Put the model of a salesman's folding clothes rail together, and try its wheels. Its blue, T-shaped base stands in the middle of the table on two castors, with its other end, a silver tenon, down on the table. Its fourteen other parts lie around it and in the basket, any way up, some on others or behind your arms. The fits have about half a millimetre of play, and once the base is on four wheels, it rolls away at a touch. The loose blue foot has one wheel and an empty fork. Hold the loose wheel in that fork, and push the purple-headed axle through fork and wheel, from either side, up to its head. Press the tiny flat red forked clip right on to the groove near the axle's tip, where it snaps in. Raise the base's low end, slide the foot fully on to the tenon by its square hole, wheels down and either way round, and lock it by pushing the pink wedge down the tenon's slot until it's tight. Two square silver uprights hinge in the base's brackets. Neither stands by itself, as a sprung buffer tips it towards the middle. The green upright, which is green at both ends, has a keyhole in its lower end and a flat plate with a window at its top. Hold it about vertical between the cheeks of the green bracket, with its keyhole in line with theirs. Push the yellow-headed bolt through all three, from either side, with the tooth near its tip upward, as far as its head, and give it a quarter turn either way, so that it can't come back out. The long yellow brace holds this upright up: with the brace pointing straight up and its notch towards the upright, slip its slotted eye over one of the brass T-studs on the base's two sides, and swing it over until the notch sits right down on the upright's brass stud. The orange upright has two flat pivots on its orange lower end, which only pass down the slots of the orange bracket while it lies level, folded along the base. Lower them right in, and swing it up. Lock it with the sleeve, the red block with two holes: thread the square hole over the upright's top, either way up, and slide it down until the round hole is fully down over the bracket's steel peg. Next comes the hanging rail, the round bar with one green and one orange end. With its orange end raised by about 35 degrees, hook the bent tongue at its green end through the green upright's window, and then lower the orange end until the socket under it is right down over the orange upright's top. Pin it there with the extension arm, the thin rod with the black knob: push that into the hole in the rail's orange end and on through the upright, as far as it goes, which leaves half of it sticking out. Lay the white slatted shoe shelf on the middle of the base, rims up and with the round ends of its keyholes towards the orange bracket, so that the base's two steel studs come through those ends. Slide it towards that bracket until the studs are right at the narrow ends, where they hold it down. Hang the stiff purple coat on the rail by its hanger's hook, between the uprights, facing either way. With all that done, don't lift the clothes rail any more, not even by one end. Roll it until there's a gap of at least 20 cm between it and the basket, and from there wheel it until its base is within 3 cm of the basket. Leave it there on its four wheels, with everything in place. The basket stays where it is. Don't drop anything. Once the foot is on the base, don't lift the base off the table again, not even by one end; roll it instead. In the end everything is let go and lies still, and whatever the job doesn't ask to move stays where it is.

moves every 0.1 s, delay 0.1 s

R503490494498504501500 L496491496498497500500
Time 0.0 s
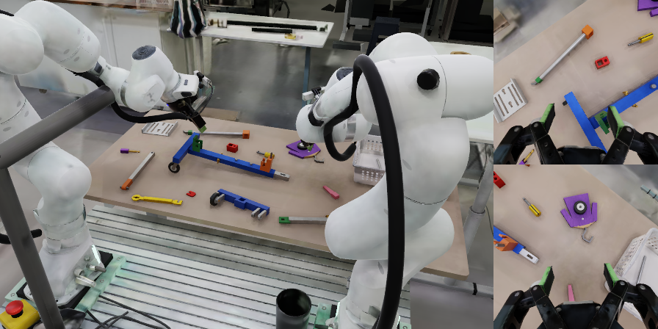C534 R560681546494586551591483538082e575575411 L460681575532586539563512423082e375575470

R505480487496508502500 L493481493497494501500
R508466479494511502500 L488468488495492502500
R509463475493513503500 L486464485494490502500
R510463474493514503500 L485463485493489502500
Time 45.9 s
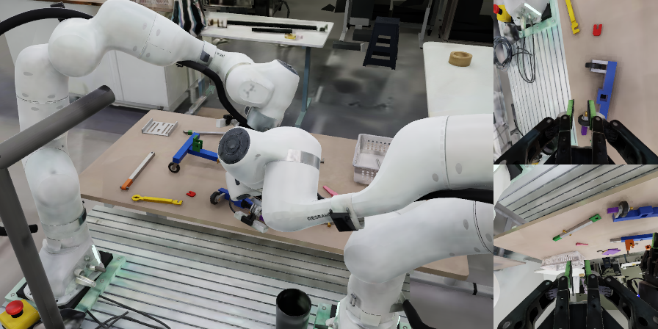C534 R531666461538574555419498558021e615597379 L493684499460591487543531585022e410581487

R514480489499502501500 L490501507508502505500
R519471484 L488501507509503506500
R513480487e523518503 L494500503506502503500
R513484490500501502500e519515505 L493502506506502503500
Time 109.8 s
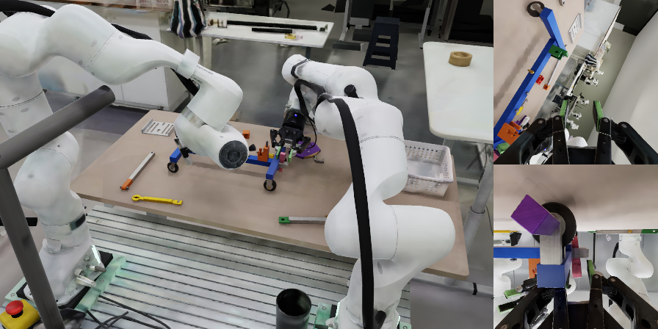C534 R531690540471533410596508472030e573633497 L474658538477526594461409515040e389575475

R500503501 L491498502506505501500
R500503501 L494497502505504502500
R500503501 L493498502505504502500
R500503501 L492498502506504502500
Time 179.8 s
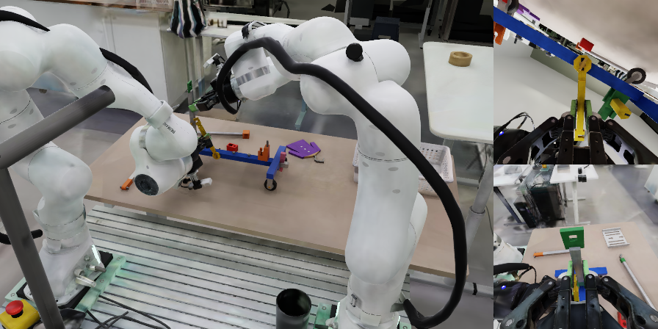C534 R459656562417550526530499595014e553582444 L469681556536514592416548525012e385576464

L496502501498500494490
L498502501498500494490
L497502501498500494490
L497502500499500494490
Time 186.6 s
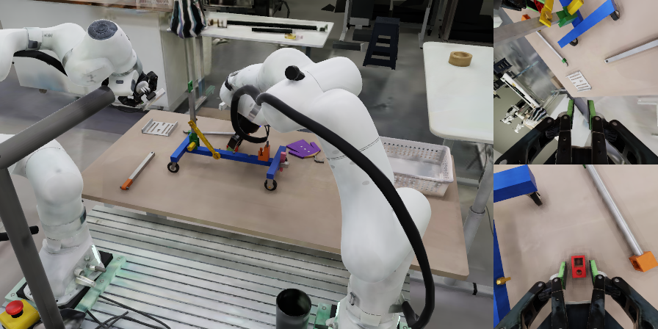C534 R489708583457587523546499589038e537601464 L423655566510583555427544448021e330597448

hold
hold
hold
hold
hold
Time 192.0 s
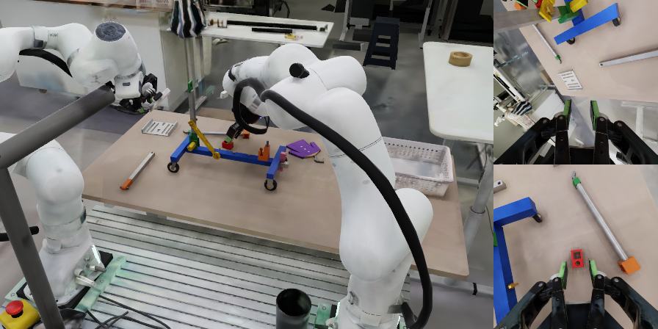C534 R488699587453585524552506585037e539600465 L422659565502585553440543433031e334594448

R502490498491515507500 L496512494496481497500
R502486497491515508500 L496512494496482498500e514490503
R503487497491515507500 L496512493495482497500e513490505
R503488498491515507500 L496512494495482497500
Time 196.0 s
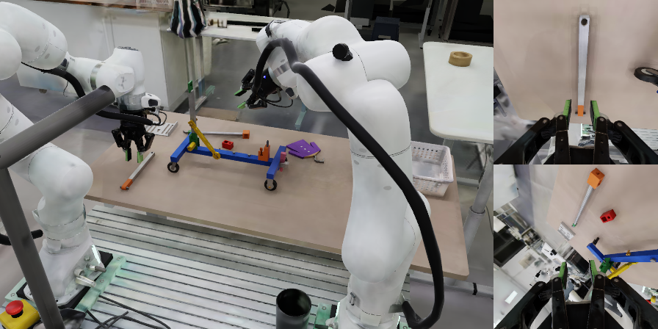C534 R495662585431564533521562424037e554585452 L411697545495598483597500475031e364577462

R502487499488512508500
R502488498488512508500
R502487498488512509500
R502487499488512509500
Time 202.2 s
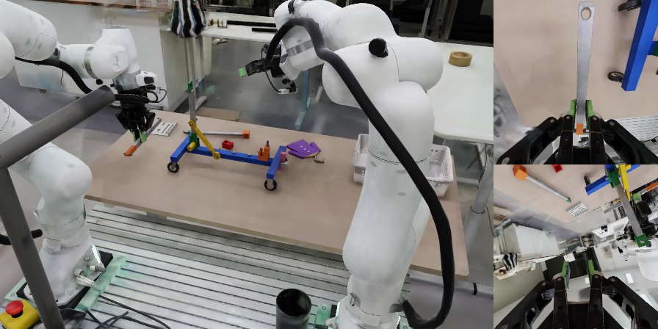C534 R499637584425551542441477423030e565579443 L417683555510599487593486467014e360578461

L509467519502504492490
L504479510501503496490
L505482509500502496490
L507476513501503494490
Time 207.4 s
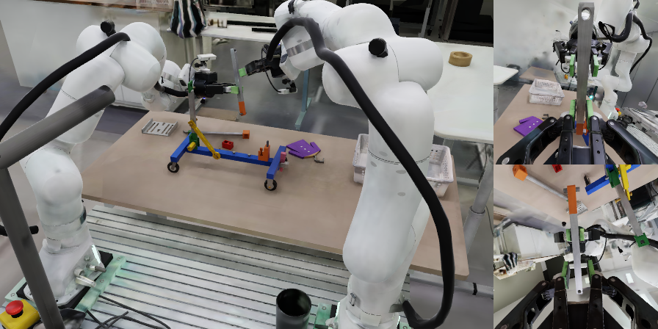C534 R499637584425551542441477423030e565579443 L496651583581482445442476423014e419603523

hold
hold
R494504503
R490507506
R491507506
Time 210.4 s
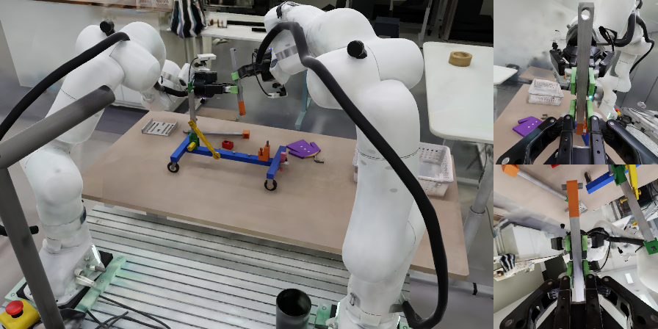C534 R492642588424550541442476422015e558582448 L496651583581481444441475423014e419603523

L500499500500500500514
R500498501 L500501500500500500506
R500497501 L500502500
hold
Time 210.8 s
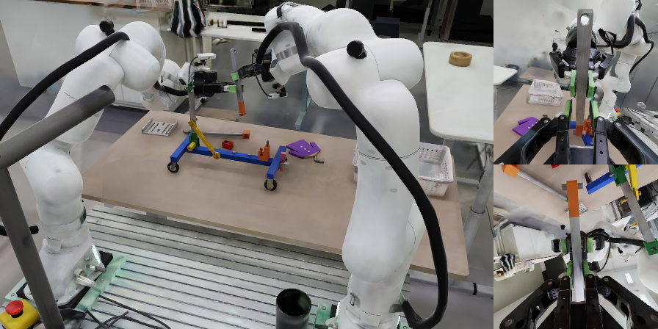C534 R492642588424550541442476422015e558582448 L496650583581481444441475423028e419603523

hold
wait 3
R499488494499498496490 L490503507500500500510
R497477488498497491490 L479505514500500500510
R496477482496495486490 L475509517496498503508
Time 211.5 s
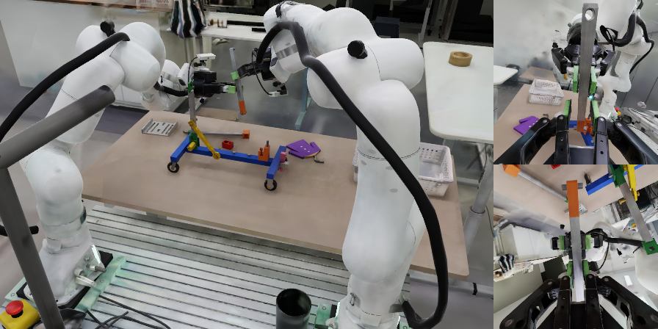C534 R492640587425553540443478421015e559582448 L494651584581481445442475423034e419604524

R496489479495493483490 L480511513491497506500
R498502480494493482490 L494510504487495509500
R497500481495494482490 L499509500486493510500
R497500481495493482490 L501507499486492511500
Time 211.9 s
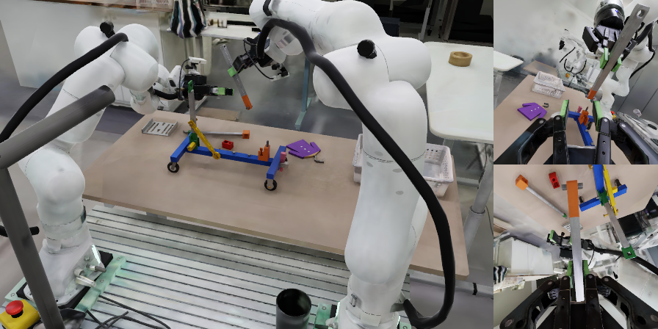C534 R490635578437572529446486417015e560580445 L487656589586482452449459425039e417604526

R497500480495493482490 L500507499485493511500
R498501482495493482490 L499509500485493510500
R496502482496494482490 L499509500485493510500
R496503482496494482490 L499509500485492511500e488483486
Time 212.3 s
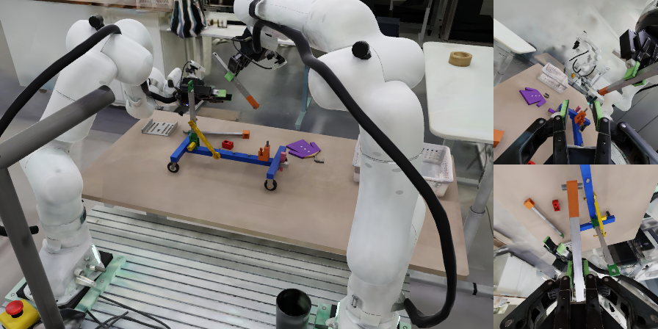C534 R489636570455588517453493412015e558581445 L487660589592486464464436432039e415598520

R497505482496493483490 L500508500486493511500e486482485
R498512482495493483490 L499509499486493511500
R497518483496493483490 L499510499485493510500
R496525486497495485490 L499510499485493510500
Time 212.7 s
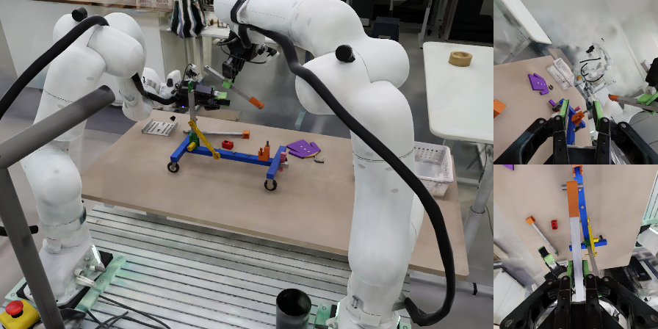C534 R488640561477597507462497408015e552584447 L486664590597495476482418446039e410592515

R497529489498496489490 L499509499486493510500
R500532493499497493490 L499509500486493511500
R500533495499498496490 L499510498485494511500
R499533497500499497490 L498510499485494511500
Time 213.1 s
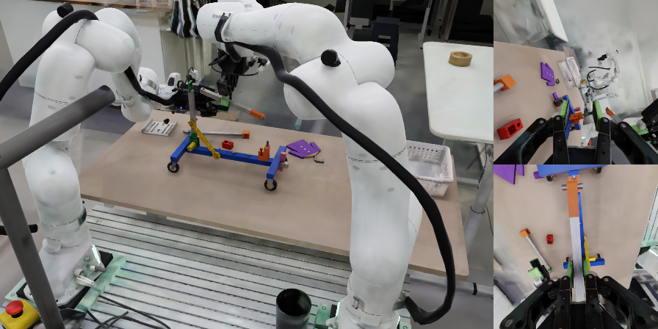C534 R486653557491600502467499406015e547586448 L486668590599505486500406465039e407587510

R500534498 L497510499485493511500
R499534498500499498490 L498510499485493511500
R500534497500498498490 L499509498485494511500
R499530500 L498511499486494511500
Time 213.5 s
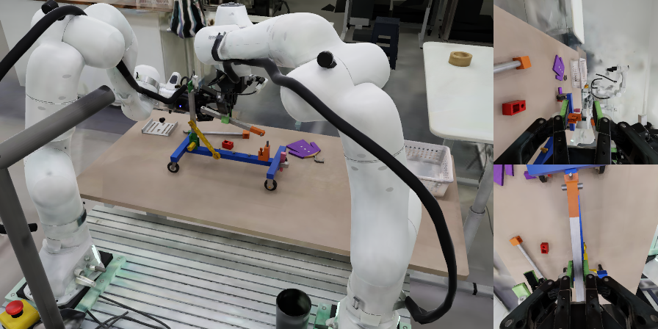C534 R486667555494600501468499405015e545587448 L486673590598518493518402488039e403584505

R499528500 L498510499486494511500
R500515500 L498510498485493510500
R499504500 L497510499485493510500
R498497500 L497511499486494511500
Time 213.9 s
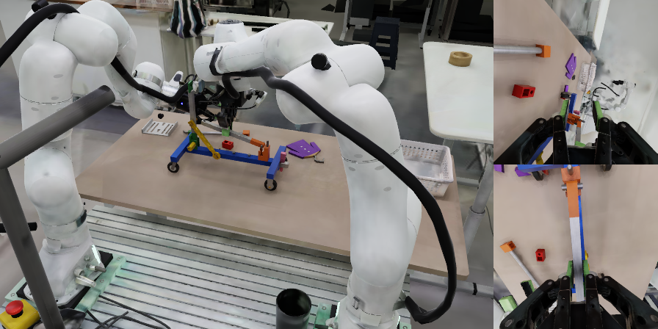C534 R486676555495600502469500405015e543588449 L485677591595532497532406512039e400582502

L498510498485494511500
L498509499485494511500
L498510499486494511500
L498509500486494511500
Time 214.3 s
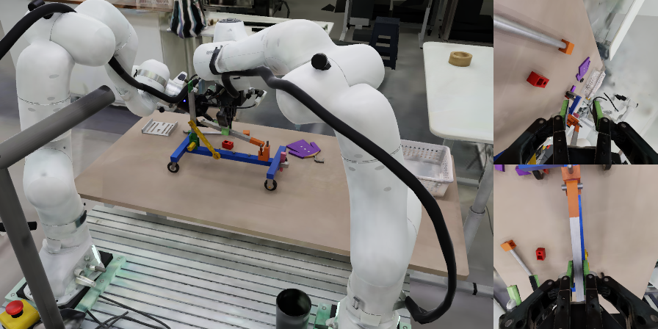C534 R486676555495600502469500405015e543588449 L484682590589545497543417536039e400581500

L498510499485494511500
L497511499485494511500
L497511500485493511500
L498510500485493511500
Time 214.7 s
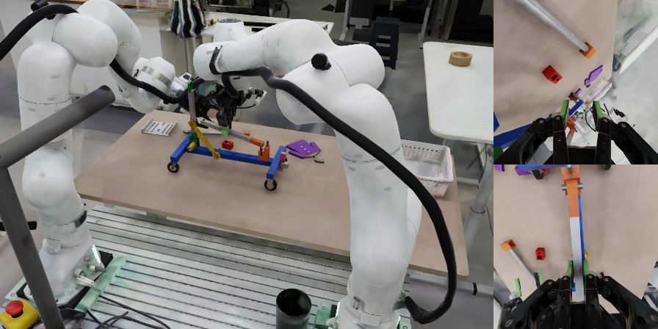C534 R486676555495600502469500405015e543588449 L483686590582557494550435557039e402582500

L498510500486494511500
L497511500486494511500
L498511500485494511500
L498510500485494511500
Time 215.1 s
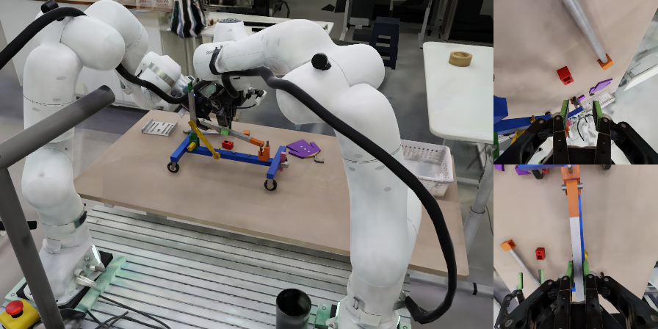C534 R486676555495600502469500405015e543588449 L483691590573567488552458574039e406583501

L498509501485495511500e509507509
L498505500491497506500e502504507
L497504501493497505500
L497506499491496506500
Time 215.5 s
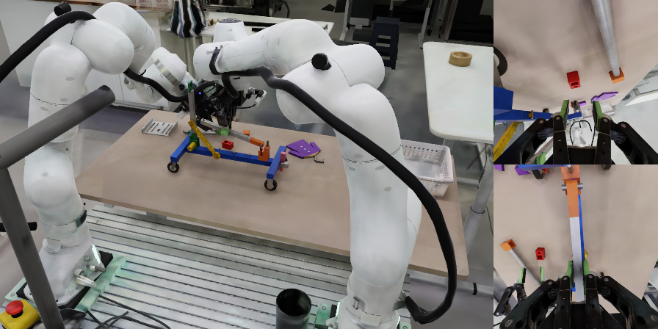C534 R486676555495600502469500405015e543588449 L482694590566573480550478584039e410586504

L499507499490497508500
L499506501490496508500
L497506500490496508500
L498504500493497505500
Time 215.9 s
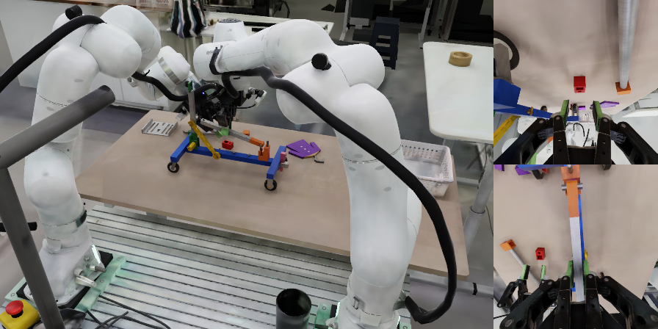C534 R486676555495600502469500405015e543588449 L482697590559576473546496589039e413589506

L499502501498499502500
hold
hold
hold
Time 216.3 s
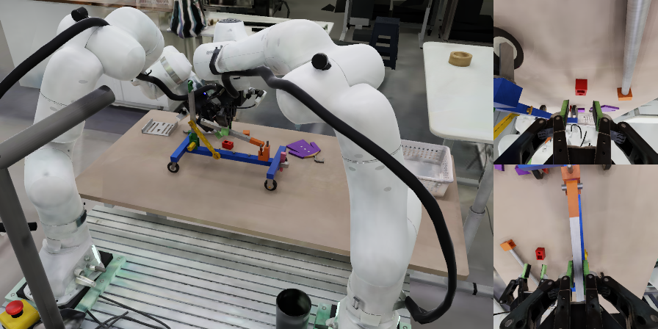C534 R486676555495600502469500405015e543588449 L481698590558576471545500589039e415590507

hold
hold
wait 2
L503508498
L506514497
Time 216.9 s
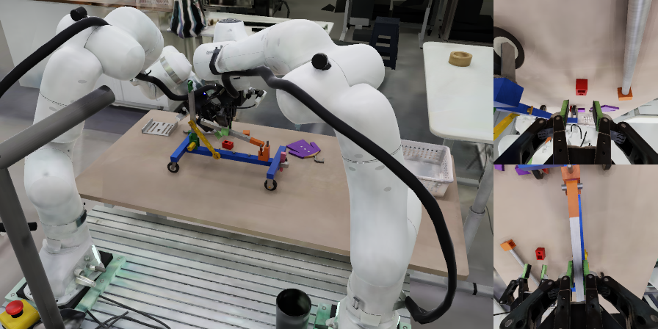C534 R486676555495600502469500405015e543588449 L481698590557577471545500589039e415590507

L507514498
L507511500
L506508500
L506509499
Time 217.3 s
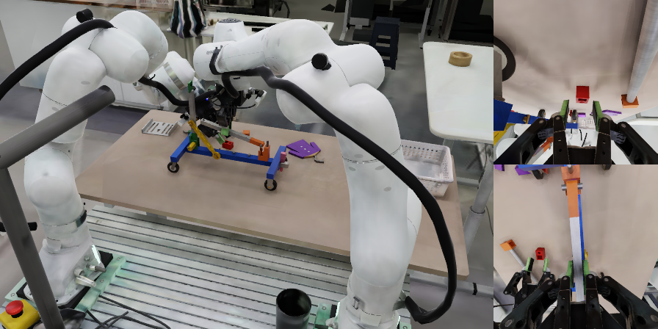C534 R486676555495600502469500405015e543588449 L483703588557577471545500589039e417591508

L505509499
L504505500
L504504500
L505506499
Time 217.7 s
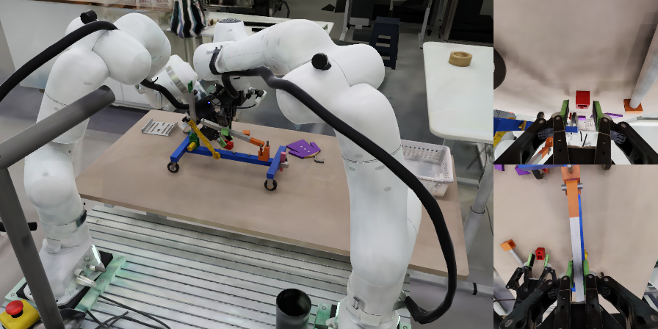C534 R486676555495600502469500405015e543588449 L485705587557577471545500589039e419593508

L505507499
L504506500
L503503501
L502501501
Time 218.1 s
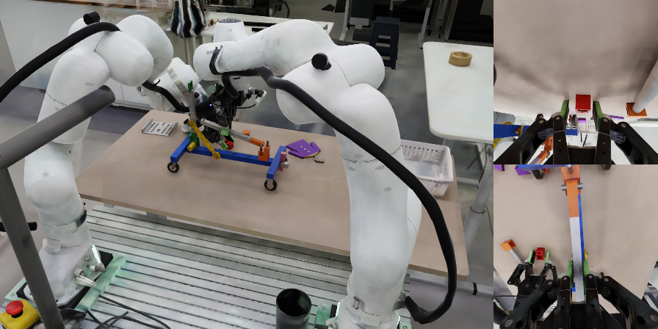C534 R486676555495600502469500405015e543588449 L486707587557577471545500589039e420593508

L502500501
hold
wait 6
L500500500500500500462
L500500500500500500462
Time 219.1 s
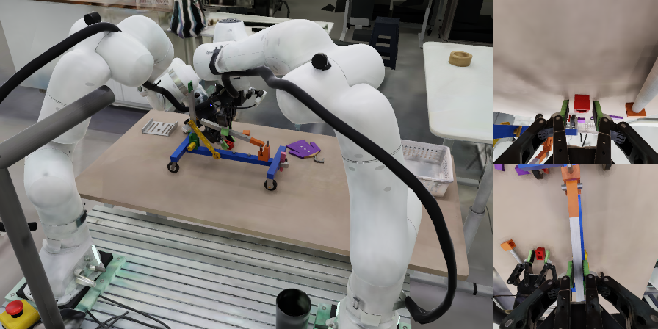C534 R486676555495600502469500405015e543588449 L487708587557577471545500589037e420594508

L500500500500500500465
L500500500500500500474
L500500500500500500478
L500500500500500500478
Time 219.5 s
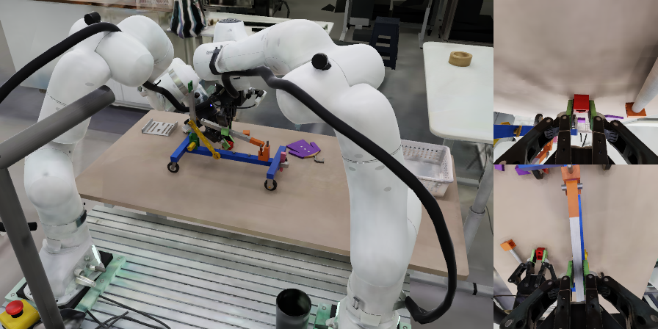C534 R486676555495600502469500405015e543588449 L487708587557577471545500589023e419593508

L500500500500500500478
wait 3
L499488500
L499475500
L498456497
L496447494
L496445493
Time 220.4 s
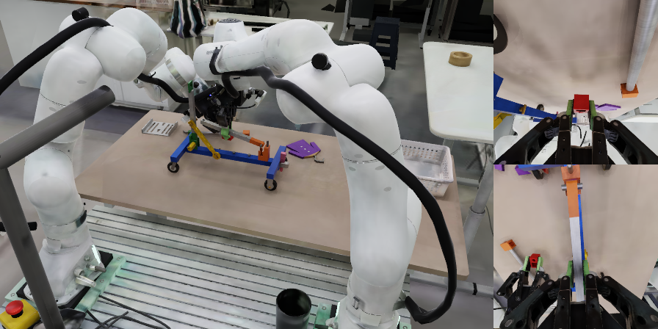C534 R486676555495600502469500405015e543588449 L487695587558576472544499590023e414589506

L495447493
L496448493499499501490
L496447493
L495447494
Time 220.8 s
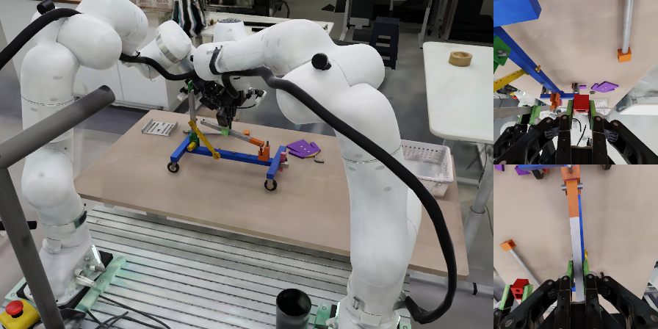C534 R486676555495600502469500405015e543588449 L486672585558576472544500590023e402582500

L495447494
L496447494
L497447494
L496448494500499501490
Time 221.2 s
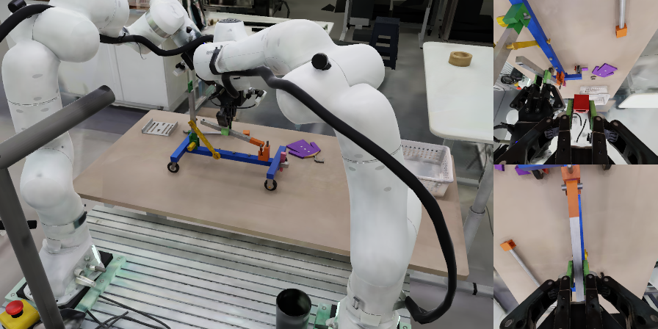C534 R486676555495600502469500405015e543588449 L485649583558576472543500590023e392578496

L496448494
L496447493
L496447495
L496448495
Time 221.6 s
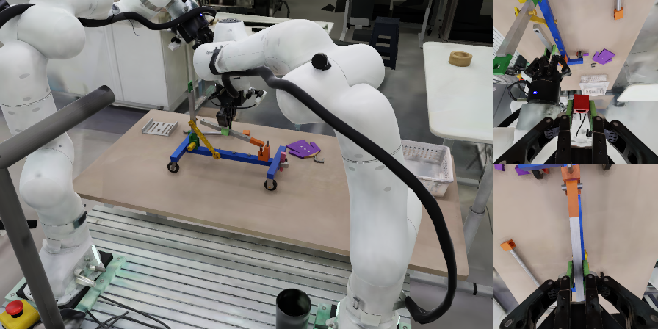C534 R486676555495600502469500405015e543588449 L484626582559576473542499591023e386577495

L496448495499499501490
L495448495
L496447496
L493456489500498501490
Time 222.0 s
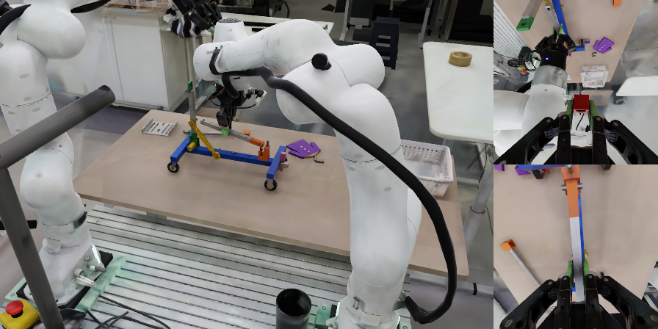C534 R486676555495600502469500405015e543588449 L482603579559576473542500591023e385577494

L489464482500496501490
L483483473500494500490
L481498472500494500490
L490508482500497500490e472498482
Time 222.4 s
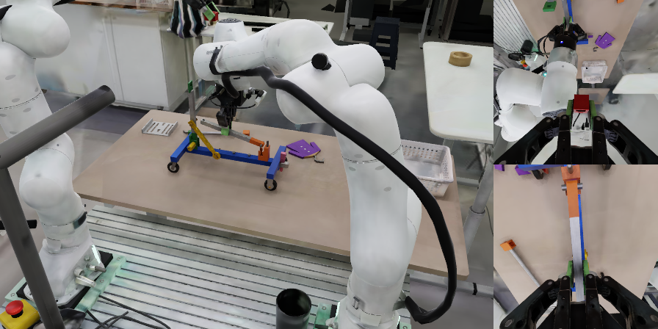C534 R486676555495600502469500405015e543588449 L478590571560577477536500593023e378576491

L493510487500497500490e484499484
L493511489500497501490
L492510482499498499490
L491506489500498500490
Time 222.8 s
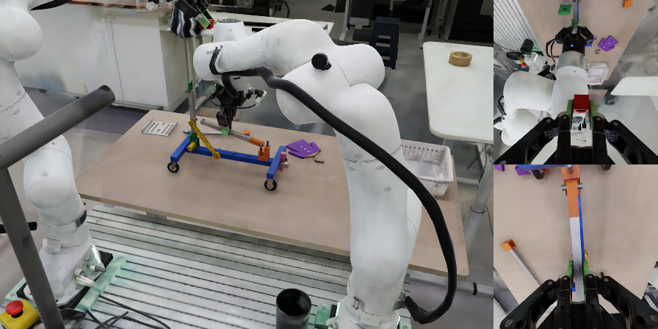C534 R486676555495600502469500405015e543588449 L475594565561577479532500595023e369576485

L494507494
L498508494500499501490
L496508493
L494506495500499499490
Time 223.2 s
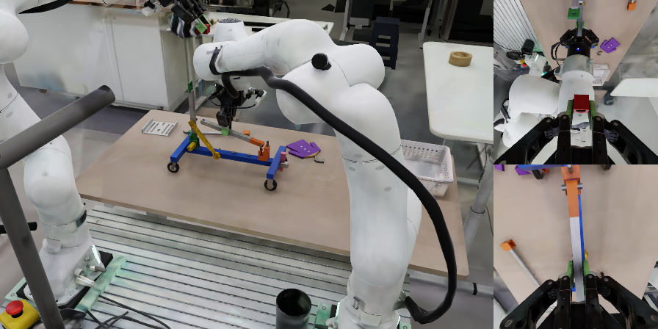C534 R486676555495600502469500405015e543588449 L473596562561577480530501595023e363576482

L495505495
L496506495500498500490
L496506494
L497504495
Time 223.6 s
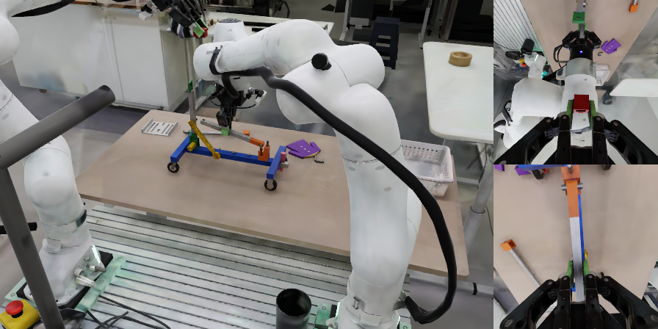C534 R486676555495600502469500405015e543588449 L471598560562576481529501596023e360577480

L498503498
L499502501
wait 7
L492509501501500501490
L485518501
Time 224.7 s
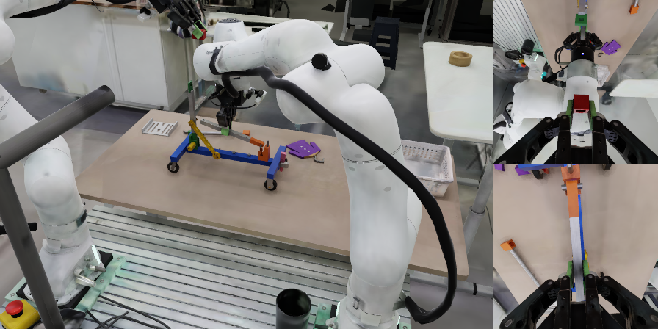C534 R486676555495600502469500405015e543588449 L470599559561577481528500596023e358577479

L480524501501500502490
L479523501
L481523502501500502490
L481523502
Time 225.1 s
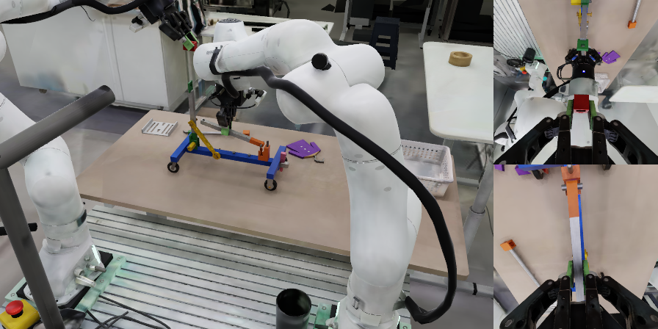C534 R486676555495600502469500405015e543588449 L462609560559579482528500596023e354578476

R500506500498500496490 L480524502501500502490
R500512499497499492490 L480523502
R498516501497499489490 L481523502501500502490
R498515501497499489490 L481523502
